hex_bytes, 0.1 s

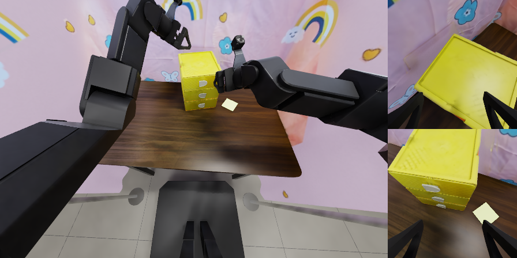R 120 268 370, -27 66 71, 94 1 35, 79. L -47 210 543, 57 66 49, 65 0 -76, 78. Base. Camera 512, 0 86 50, 100 0 0

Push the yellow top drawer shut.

done
